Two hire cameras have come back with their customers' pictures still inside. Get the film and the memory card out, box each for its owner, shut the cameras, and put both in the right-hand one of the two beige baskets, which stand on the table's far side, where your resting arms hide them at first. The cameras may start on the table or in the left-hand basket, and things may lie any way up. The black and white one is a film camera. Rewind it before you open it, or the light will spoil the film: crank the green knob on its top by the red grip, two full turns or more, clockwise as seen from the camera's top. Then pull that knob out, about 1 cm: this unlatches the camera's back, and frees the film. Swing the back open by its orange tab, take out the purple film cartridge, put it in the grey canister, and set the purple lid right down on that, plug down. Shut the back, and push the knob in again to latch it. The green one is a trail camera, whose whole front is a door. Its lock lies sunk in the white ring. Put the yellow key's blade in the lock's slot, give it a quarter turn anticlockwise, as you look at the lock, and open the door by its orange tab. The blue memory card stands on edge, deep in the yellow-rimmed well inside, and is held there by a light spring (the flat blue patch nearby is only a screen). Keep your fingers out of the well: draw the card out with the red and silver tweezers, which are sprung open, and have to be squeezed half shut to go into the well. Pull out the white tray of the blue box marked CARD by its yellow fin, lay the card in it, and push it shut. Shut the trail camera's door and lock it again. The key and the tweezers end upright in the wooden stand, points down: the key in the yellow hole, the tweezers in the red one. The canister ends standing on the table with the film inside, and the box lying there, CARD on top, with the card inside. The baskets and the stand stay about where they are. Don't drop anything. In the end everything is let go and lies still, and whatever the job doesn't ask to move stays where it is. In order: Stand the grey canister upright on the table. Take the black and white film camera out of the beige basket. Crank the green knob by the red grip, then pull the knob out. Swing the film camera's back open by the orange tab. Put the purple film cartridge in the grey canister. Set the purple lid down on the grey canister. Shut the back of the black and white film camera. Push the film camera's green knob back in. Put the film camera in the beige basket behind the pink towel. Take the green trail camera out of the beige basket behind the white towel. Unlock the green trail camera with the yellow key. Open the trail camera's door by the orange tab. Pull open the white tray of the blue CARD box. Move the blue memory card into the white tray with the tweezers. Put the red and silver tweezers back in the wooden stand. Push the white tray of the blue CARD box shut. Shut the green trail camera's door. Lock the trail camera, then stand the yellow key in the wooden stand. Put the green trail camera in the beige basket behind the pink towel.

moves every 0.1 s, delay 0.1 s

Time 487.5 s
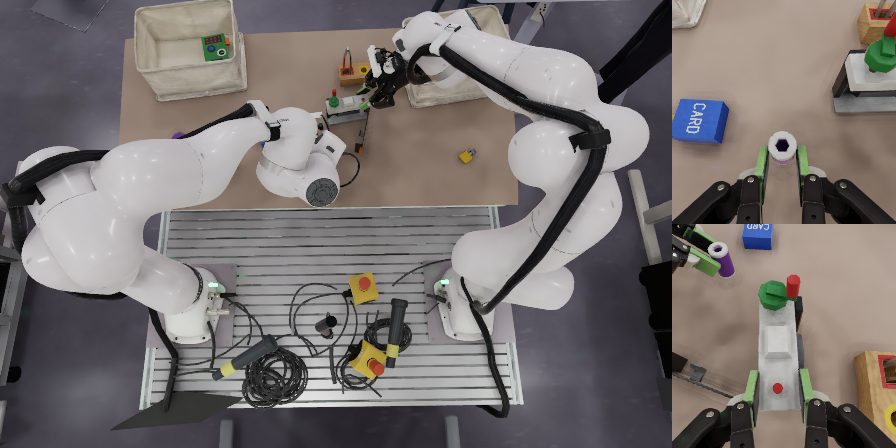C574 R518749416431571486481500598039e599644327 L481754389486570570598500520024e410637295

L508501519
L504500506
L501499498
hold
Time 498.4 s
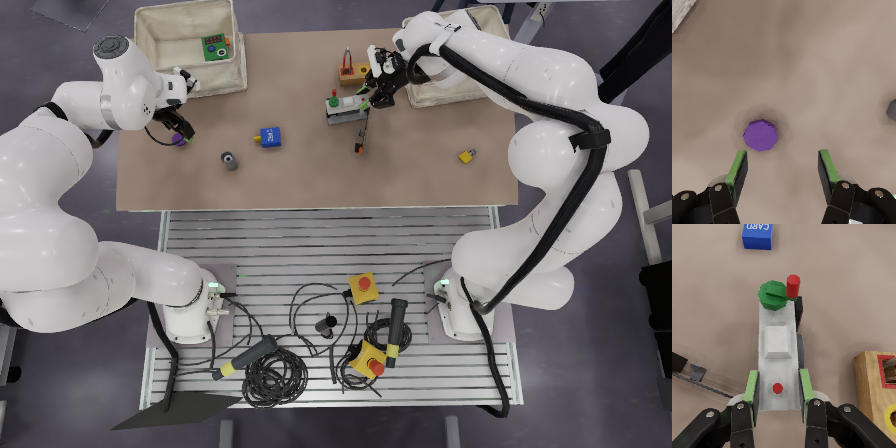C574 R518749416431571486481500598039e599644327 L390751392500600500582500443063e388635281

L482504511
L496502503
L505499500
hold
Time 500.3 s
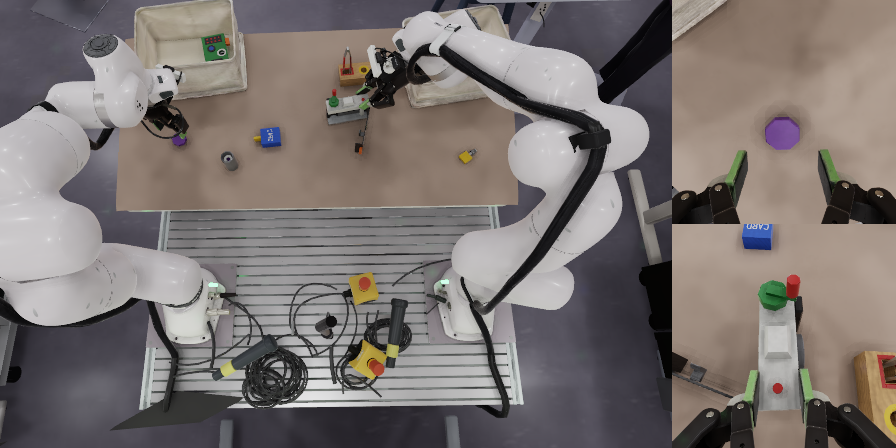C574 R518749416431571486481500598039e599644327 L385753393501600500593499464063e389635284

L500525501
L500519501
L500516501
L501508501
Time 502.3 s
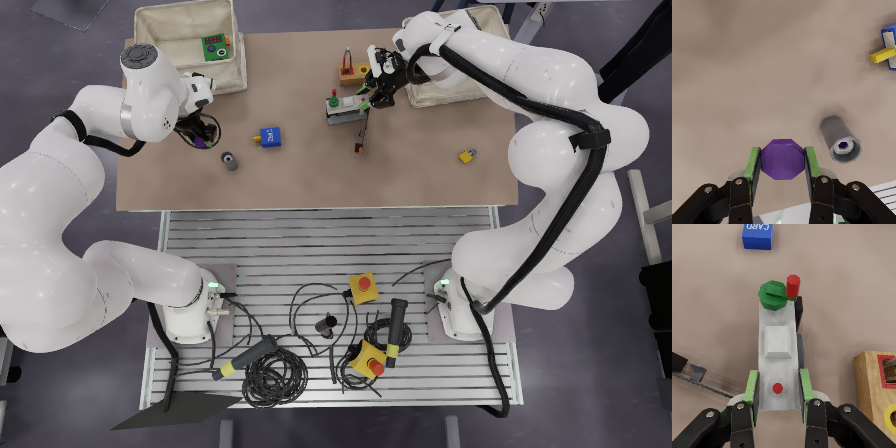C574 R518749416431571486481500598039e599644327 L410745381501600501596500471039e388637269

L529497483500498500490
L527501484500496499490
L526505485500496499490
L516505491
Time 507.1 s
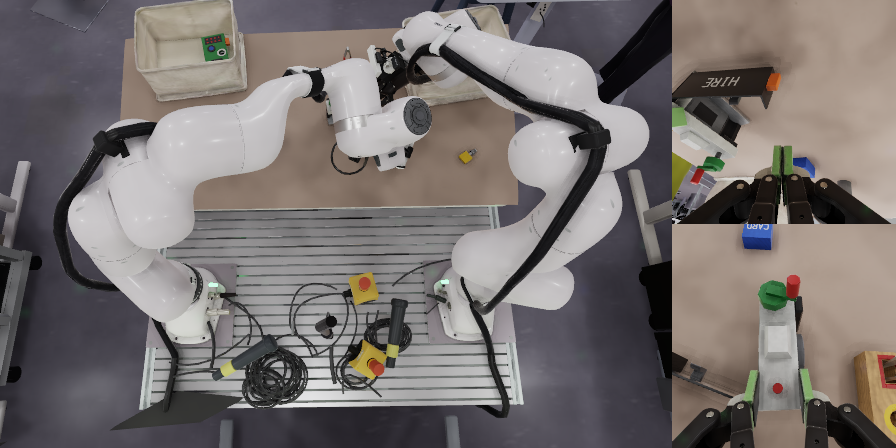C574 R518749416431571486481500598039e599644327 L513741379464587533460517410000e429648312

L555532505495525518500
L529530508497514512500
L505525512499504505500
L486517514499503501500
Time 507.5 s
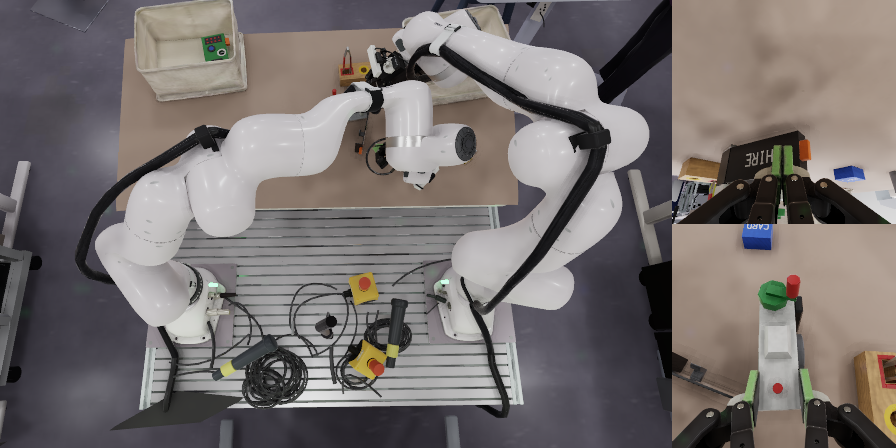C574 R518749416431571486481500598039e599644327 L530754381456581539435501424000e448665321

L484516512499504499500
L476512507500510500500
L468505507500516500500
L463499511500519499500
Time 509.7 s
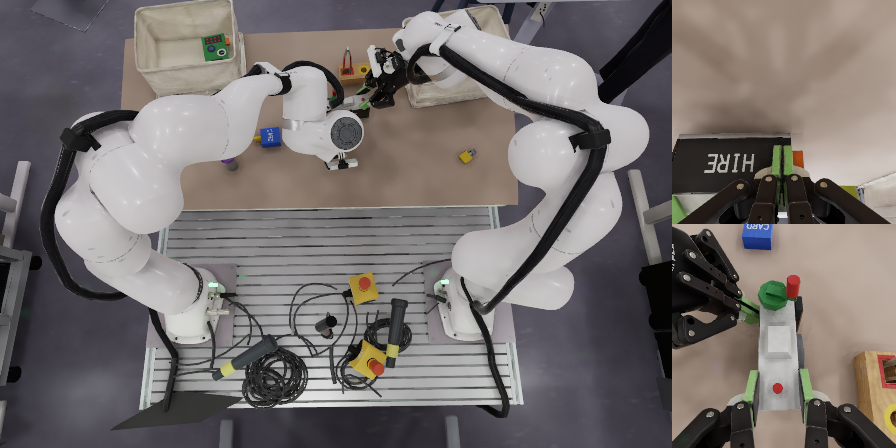C574 R518749416431571486481500598039e599644327 L498758405489581557402501480000e418643314

L494473479
L485468480498500500500
L473464488495500499500
L467463493492500499500
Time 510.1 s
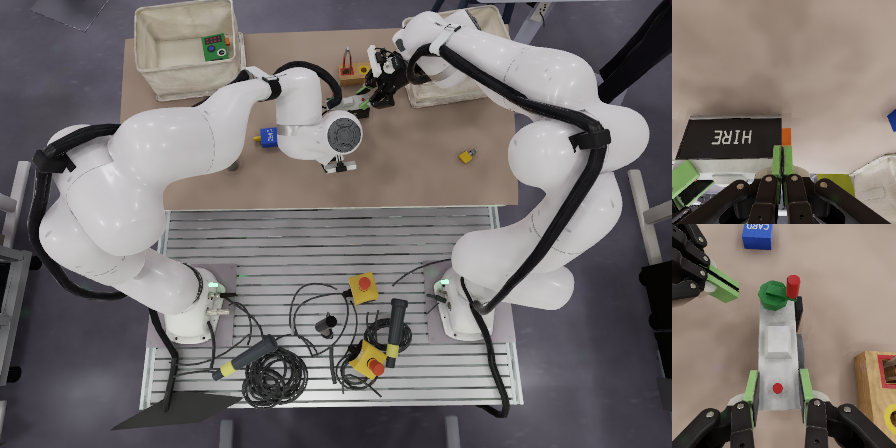C574 R518749416431571486481500598039e599644327 L495747398489582556402501480000e414640305

L488468515492500499500
L514474534494500499500
L528485541495500500500
L522490534497500500500
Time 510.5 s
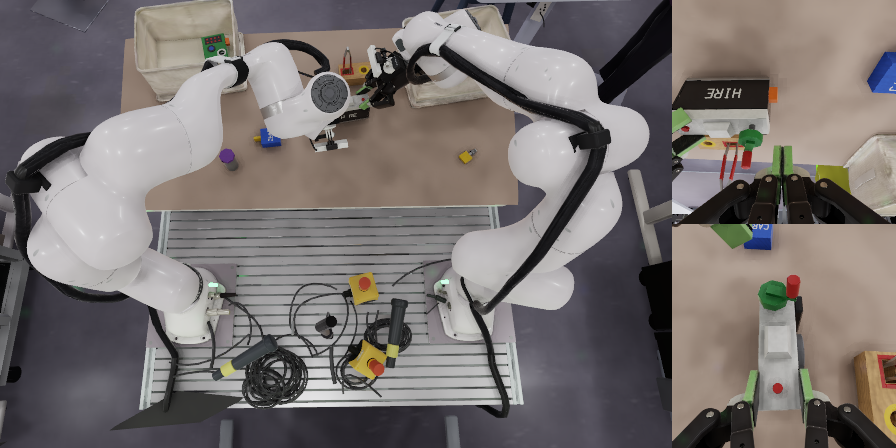C574 R518749416431571486481500598039e599644327 L493734406490586549402501480000e410638301

L515486525498500500500
L515484525
L511493517
L505500506
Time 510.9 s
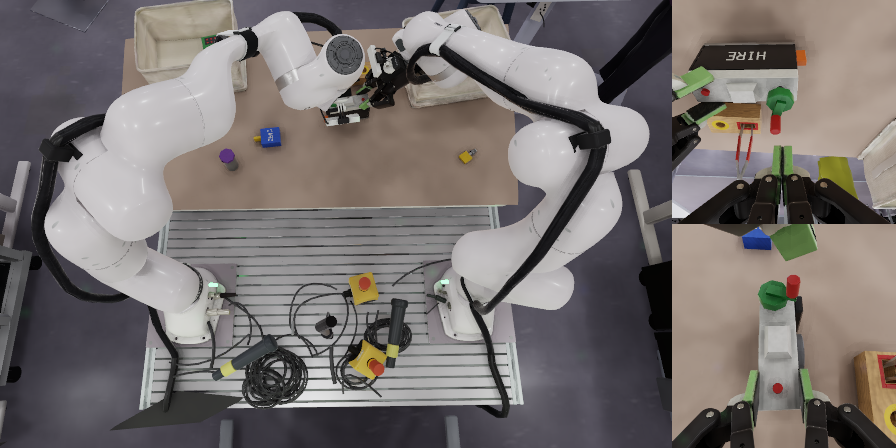C574 R518749416431571486481500598039e599644327 L499728418491588547402500479000e415642311

L500502496
L500499498
hold
L500502501
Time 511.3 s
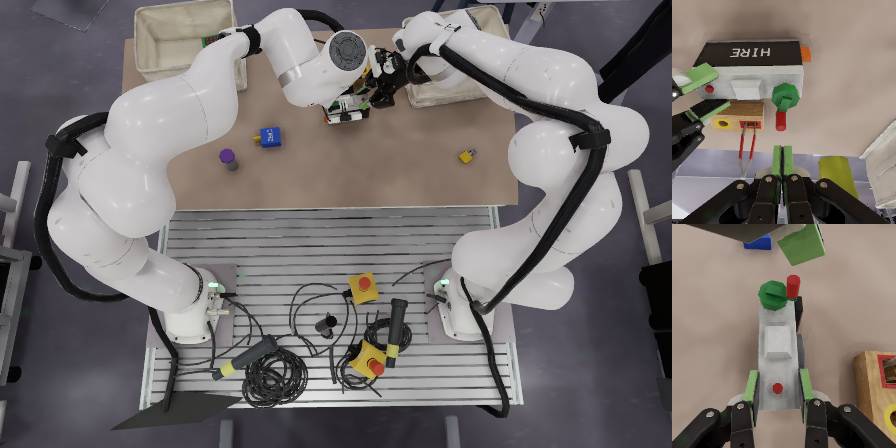C574 R518749416431571486481500598039e599644327 L499728418490588547402500480000e415642313

hold
hold
hold
hold
hold
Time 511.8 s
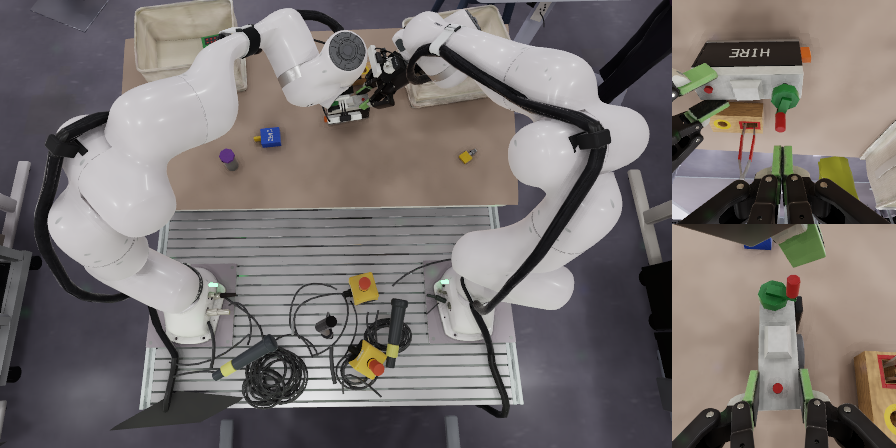C574 R518749416431571486481500598039e599644327 L499729418490588547402500480000e415642313

hold
L502506501499500499500
L503512501498501499500
L502511501
L500508501
L499505500
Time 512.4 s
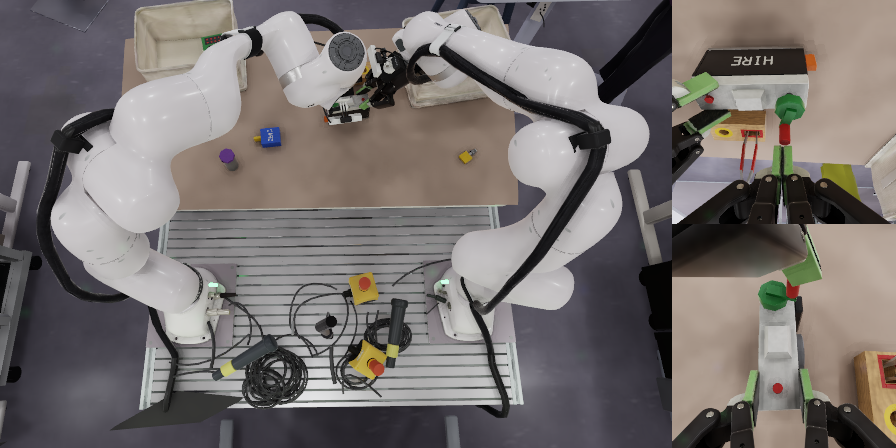C574 R518749416431571486481500598039e599644327 L500733418492589545402501480000e416643315

L499505500
L500506500
L500506500
L500505500
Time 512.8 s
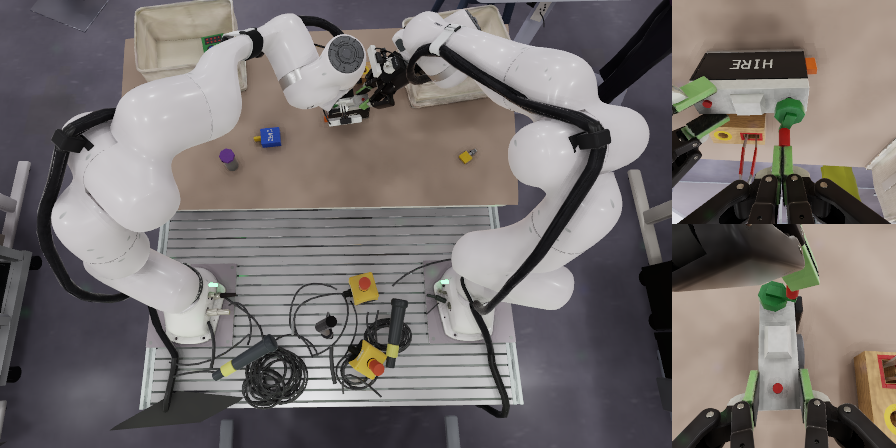C574 R518749416431571486481500598039e599644327 L500734418492589545402501480000e416643315

L500506500
L499506501
L499506500
L499503500
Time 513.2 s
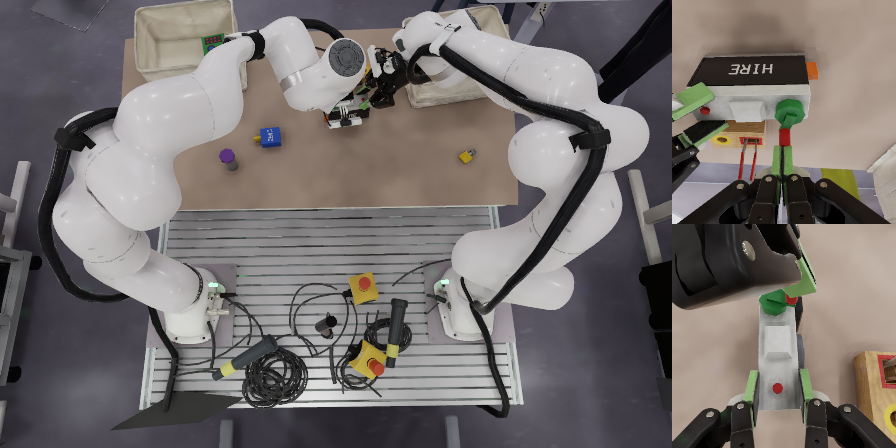C574 R518749416431571486481500598039e599644327 L500737418492589545402501480000e417644316

hold
hold
hold
hold
hold
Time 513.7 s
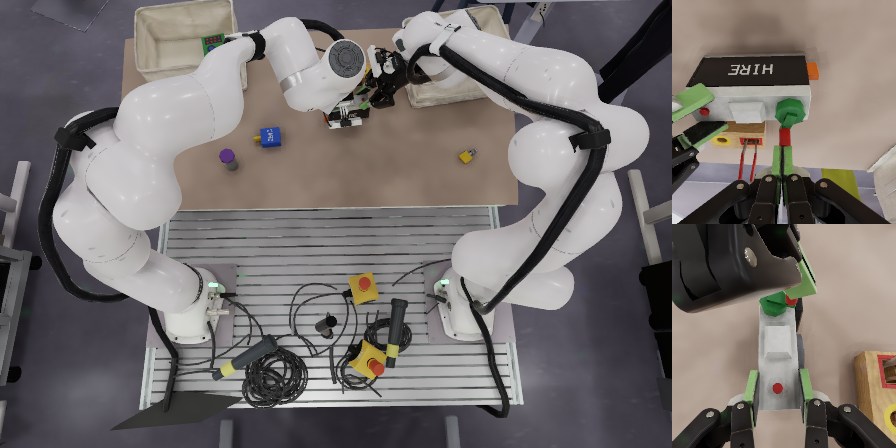C574 R518749416431571486481500598039e599644327 L500737418492589546402501480000e417644316

hold
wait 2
R500500500500500500523 L500490500
R500500500500500500523 L500479500
R500500500500500500523 L494465501497497498540
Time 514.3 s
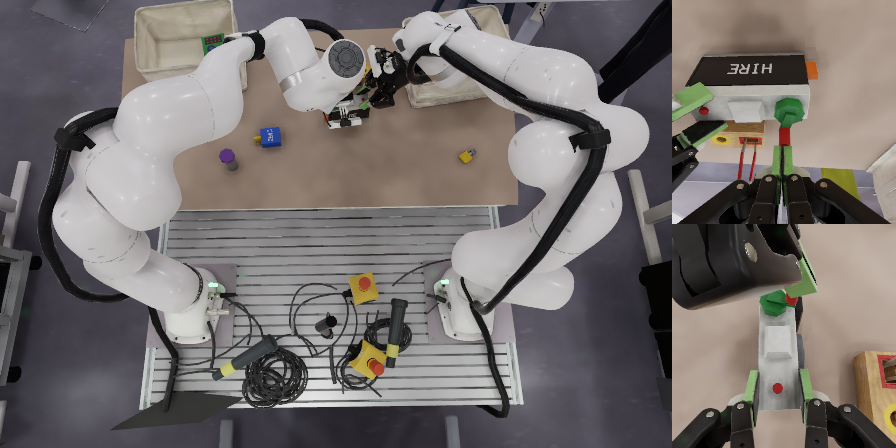C574 R518749416431571486481500598042e599644327 L500735418492589546402501480000e416643315

R500500499500500500516 L488460500495494496540
R506485500500500500506 L467465503489487490540
R512470501 L452471504485480485540
R502474500501500488510 L441477507482477484540
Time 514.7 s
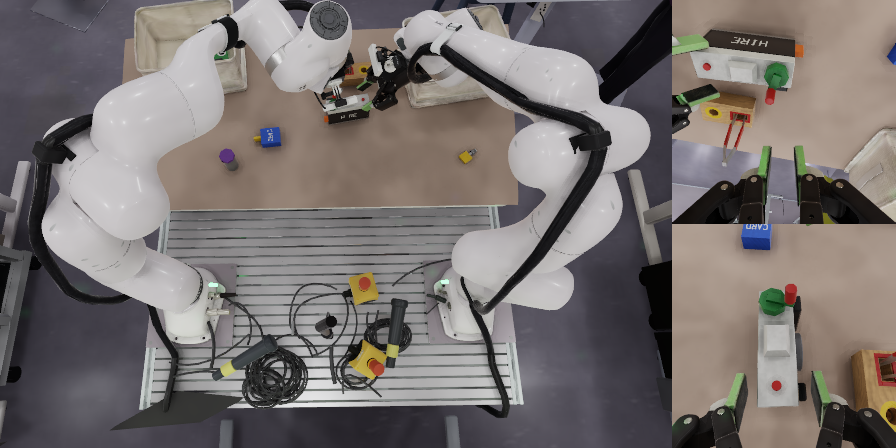C574 R520746417431571487481500598062e598644326 L491721419495593535407509464025e412641310

R487492498503499477511 L444480505482477486540
R475509497504499472510 L448486503481477488540
R481511499504500476500 L446488505481476489534
R494516502503501479500 L456493504484481492525
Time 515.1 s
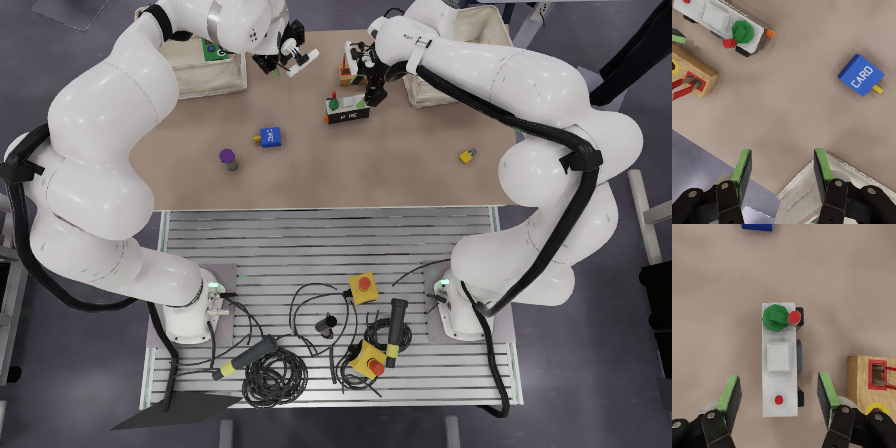C574 R514743415455589491480500598073e592641320 L466715421507599511429512430061e405639308

R492520502502501480500 L470496503488486494516
R494514501501500488500 L480499502489488496507
R499504503501500496500 L476500503489487497500
R505498504 L485498503493493498500
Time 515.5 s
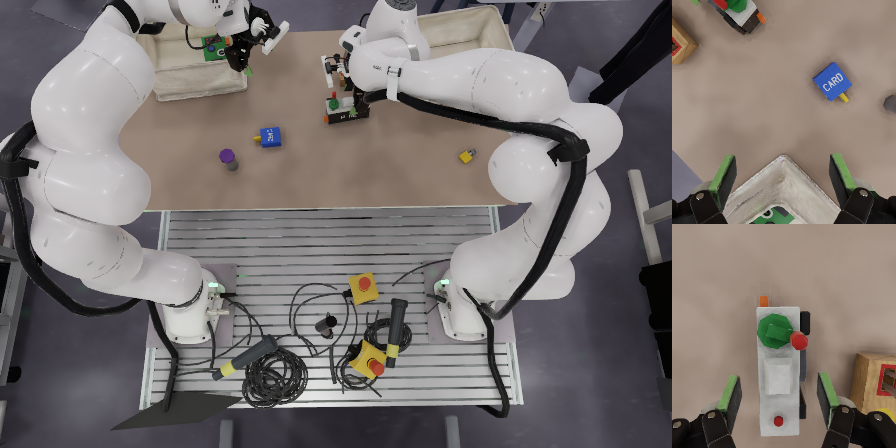C574 R511749415475597495480500598072e589643324 L451715421514599495449503414081e402639311

L499498501
R498500497 L507497498
L503497500
L500497501
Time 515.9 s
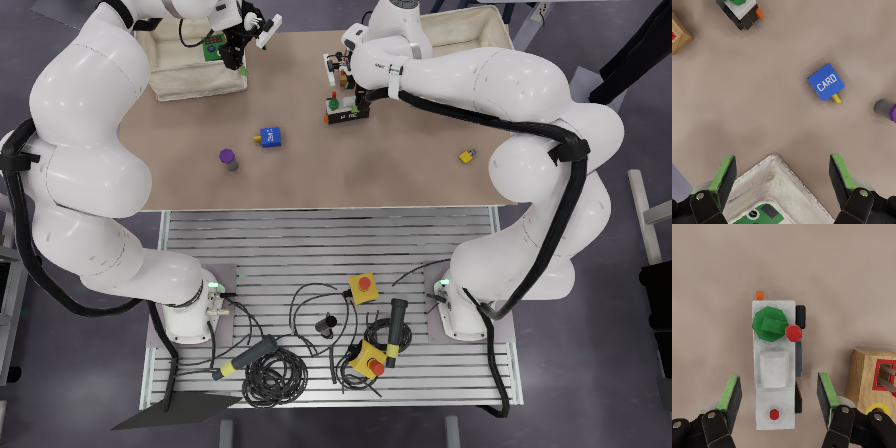C574 R512749416475597495480500598072e589643324 L449715422516598492452500412081e402640313

L501497500
L501498500
L501498500
L501498500
L501498500
R497509501499501501500 L500487501500492500500
R494518502 L498477502500484501500
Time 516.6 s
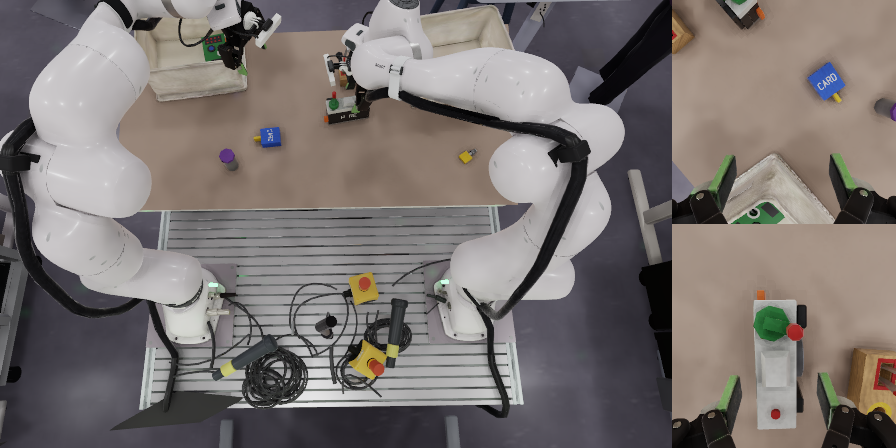C574 R512749416475597495480500598072e589643324 L449714422516598492454500411081e402640313

R492525502 L494470504500479501500
R493525502 L492473506499478501500
R495519501 L485478514499471500500
R495517501 L481479519499465500500
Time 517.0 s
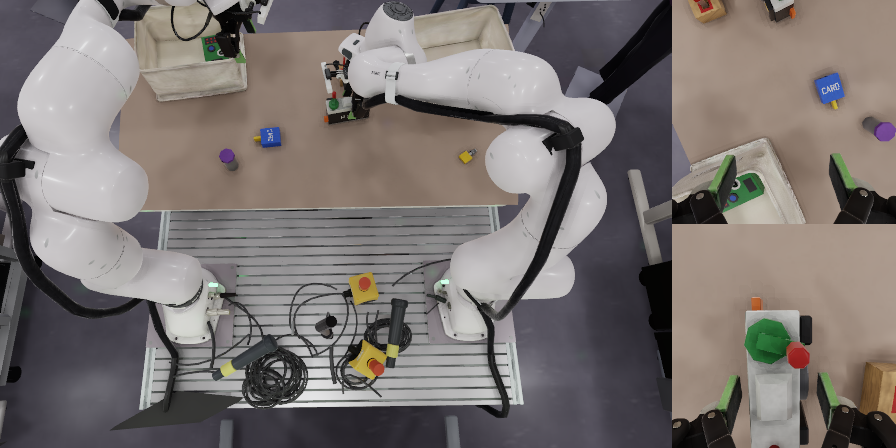C574 R510758415474596494481501598072e589646329 L446703424517599497485499401081e401639311

R498510502 L474487524499463500500
R499504502 L473495526498463500500
R500499502501500499460 L470508530498463498500
R500499501501500499460 L469515533499463497500
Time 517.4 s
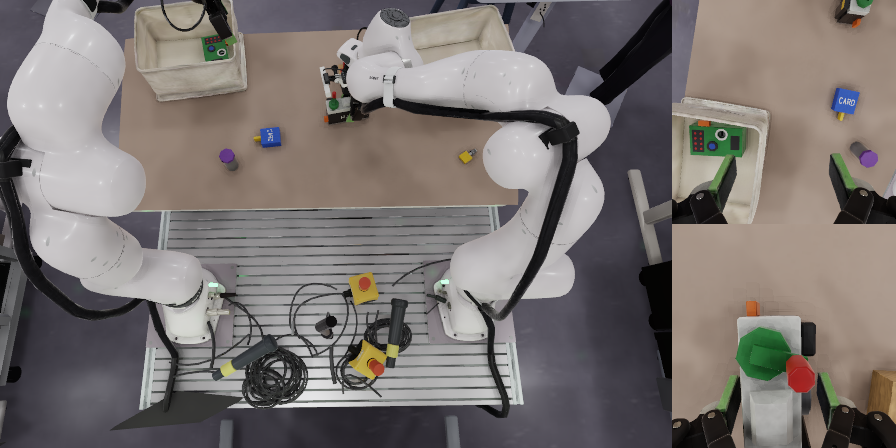C574 R509761416474596494481501598070e588647331 L435699434517598504539497408081e399639312

R500500500500500500460 L468524532499463497500
R500500501500500500460 L470529531498463496500
R500501500500500500460 L472537530498463495500
R500501500500500500460 L472541530498463494500
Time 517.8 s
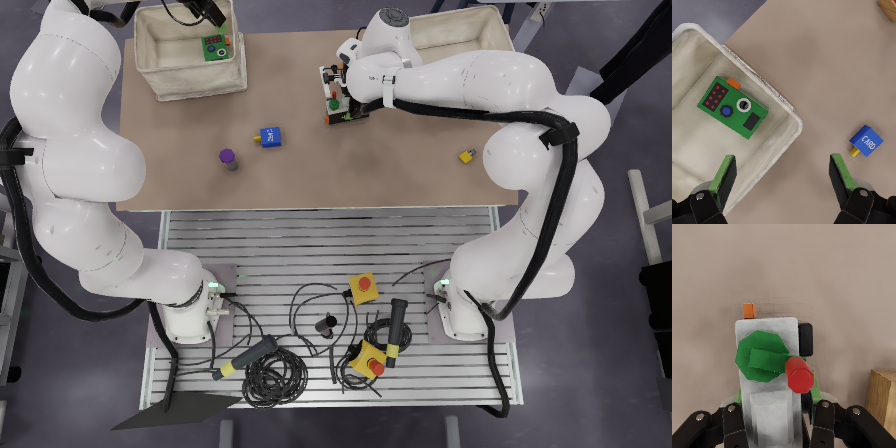C574 R509761416475597495481500598050e588647330 L420709446518598511582491444081e397641318

R500484500500501500460 L476547524498464494500
R501468501500502500490 L479550522498464493500
R503445502500507499490 L486546516499470494500
R504436502499511498490 L491538511499475495500
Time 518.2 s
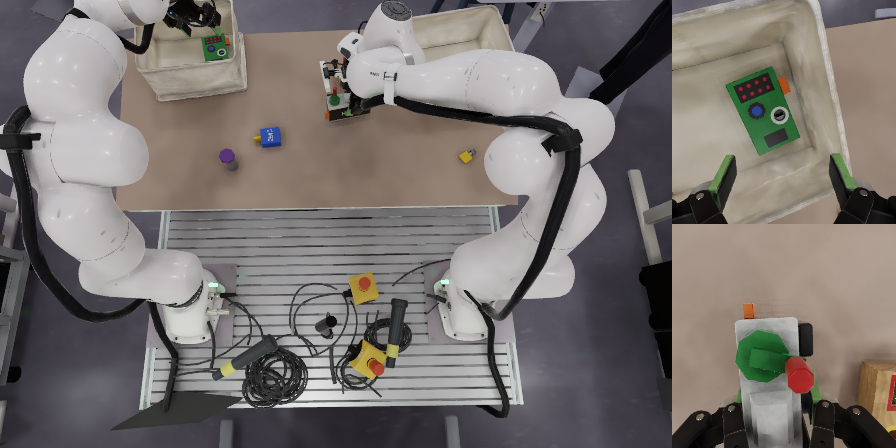C574 R509753416475597496484500599050e588645326 L410729456519596518598482493081e396644324

R509434504499514497490 L497531506499479495500
R514435507499516498490 L498529504499481495500
R523439512499518498490 L499518502500490497500
R528442514499519498490 L500505501
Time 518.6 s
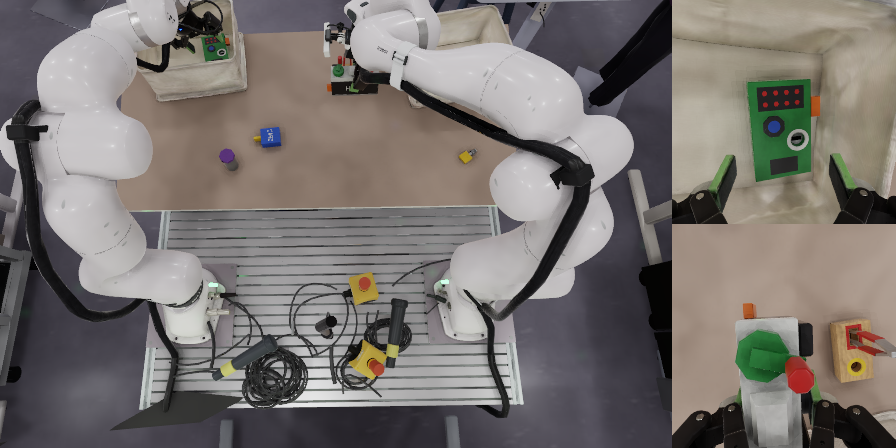C574 R514726418478597500506501600050e588640315 L407742458520595522594475522081e396646327

R537448518499521497490 L501496500
R543453521500523497490
R550466524500524498490
R554475526500525498490
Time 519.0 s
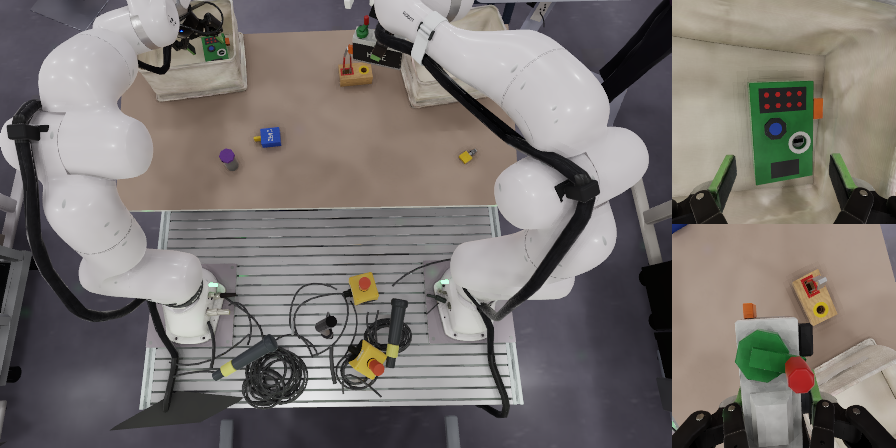C574 R530706426482598506538501592050e590638311 L407743458520595523594475523081e396646327

R558493527501526498490
R558504528502526499490
R552523527502525500490
R549534525502524500490
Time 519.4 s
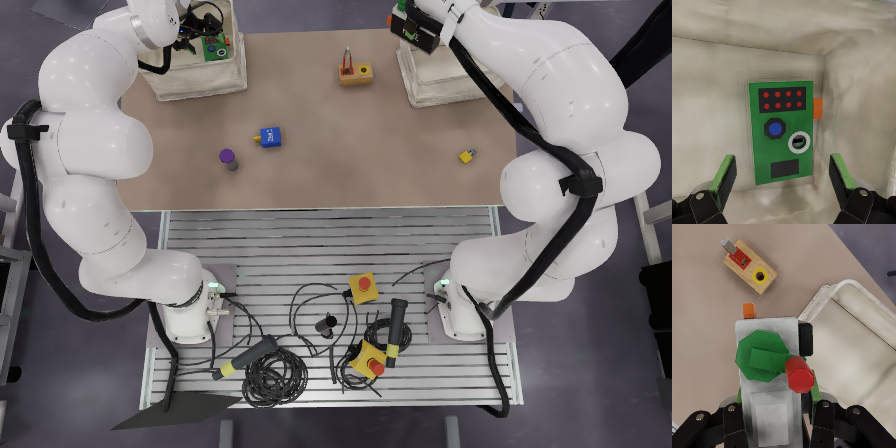C574 R553704438487598513570500571050e593638312 L407743458520595523594475523081e396646327

R540546522503522500490
R535551519503521500490
R527556514503519500490
R522559513503518500490
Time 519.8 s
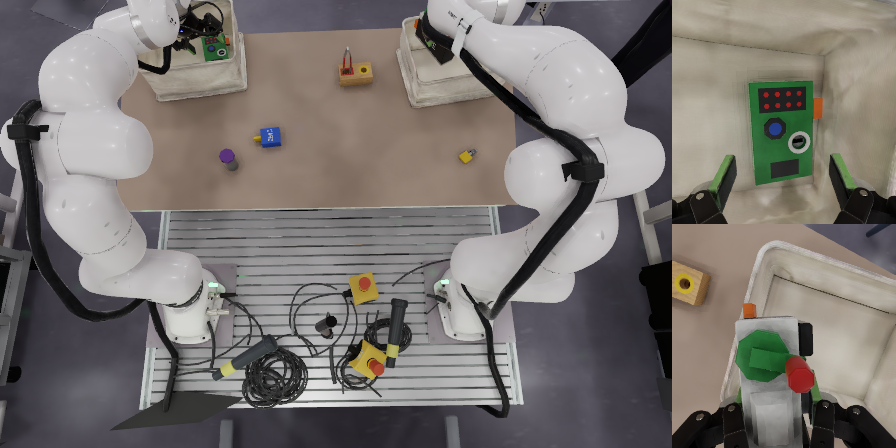C574 R570724446491598519589500545050e595639316 L407743458520595523594475523081e396646327

R514553510503515500490
R508546507503512500490
R504537506503510501490
R504537504503509501490
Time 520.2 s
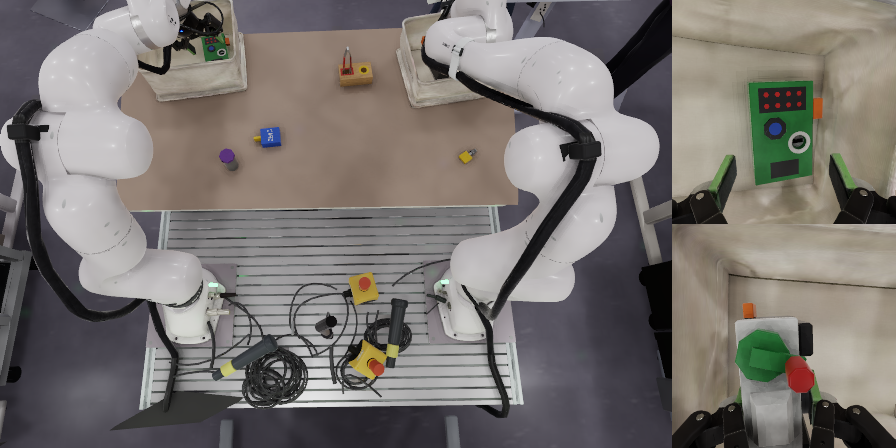C574 R575746449494597523597500525050e597642323 L407743458520595523594475523081e396646327

R503522504502505500490
R501505504
R499492503
R500495501
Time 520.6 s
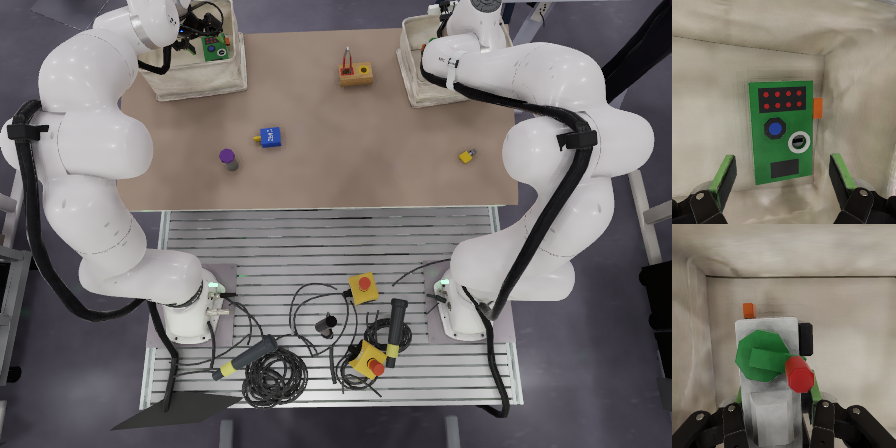C574 R576754450495597525598500519050e597644326 L407743458520595523594475523081e396646327

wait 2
R499498502
R499498502
R499499502
R500499502
R500499502
R500499502
R500499502
R500499502
hold
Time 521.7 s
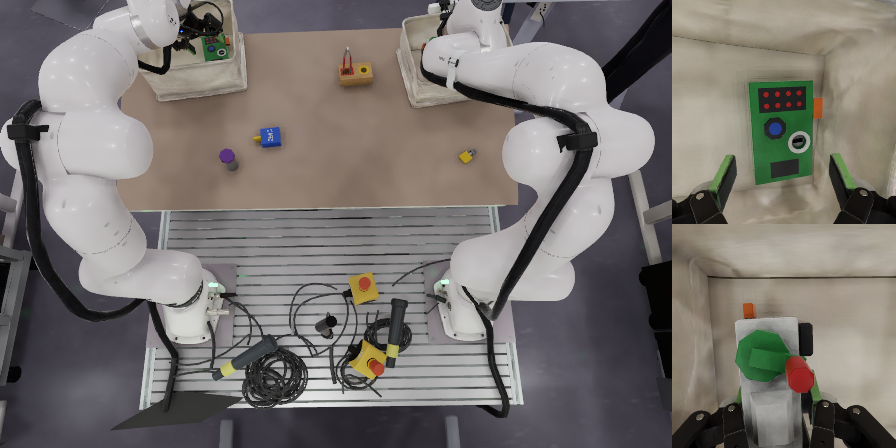C574 R576753450495597525598500519050e597643326 L407743458520595523594475523081e396646327

hold
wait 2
R500503501501501499490
R500506501503502499490
R499506500503502499490
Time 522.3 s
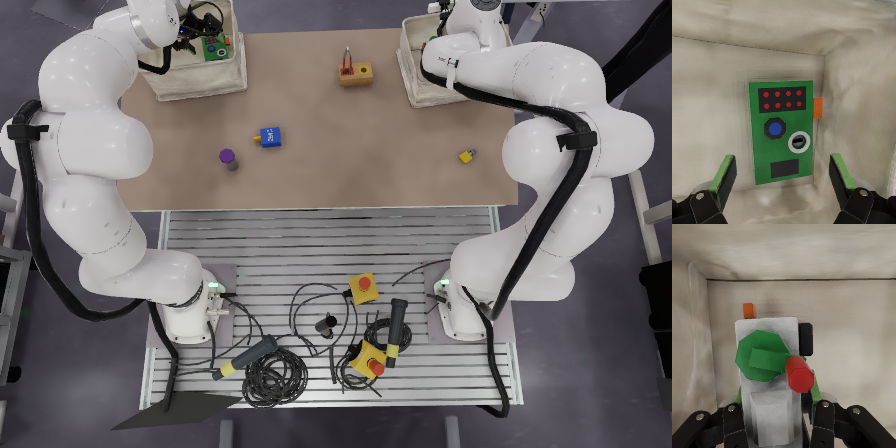C574 R576754451496596526598499518050e597644326 L407743458520595523594475523081e396646327

R500506499
R501505499
R501504500
R500506500
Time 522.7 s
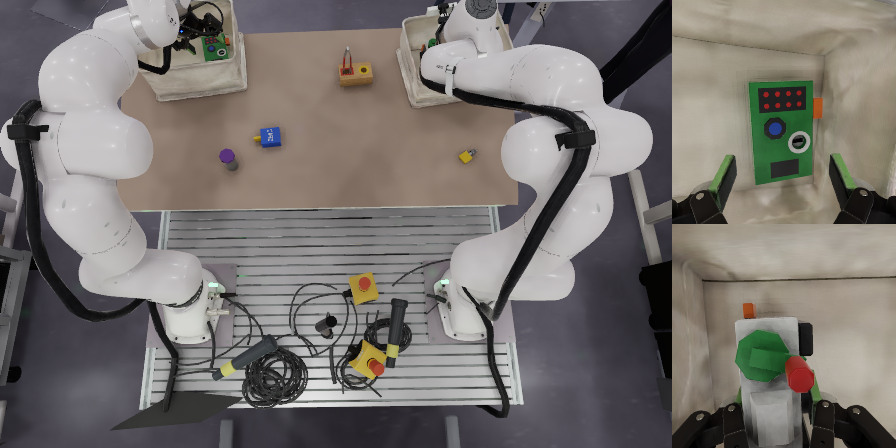C574 R576756451497596528599499517050e597644326 L407743458520595523594475523081e396646327

R500506500
R500505499
R501505500
R501506499
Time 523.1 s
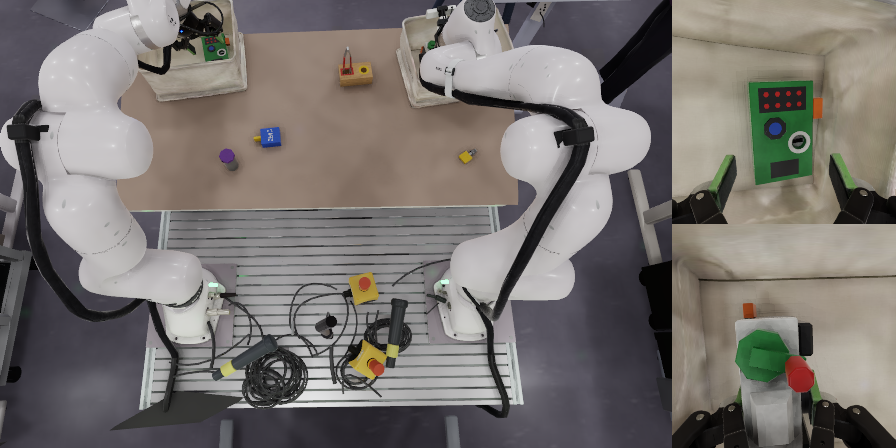C574 R576758451497596528599499517050e597645328 L407743458520595523594475523081e396646327

R501507499
R501507499
R500500500
hold
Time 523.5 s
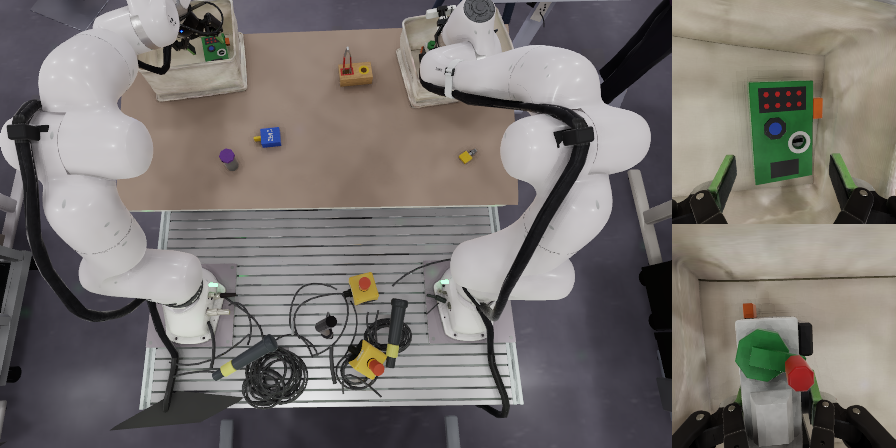C574 R576758451497596528599499517050e597645328 L407743458520595523594475523081e396646328

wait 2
R500500500500500500514 L501507502
R500500500500500500511 L503515503500499500500
R500500500500500500511 L504521505
L505521506
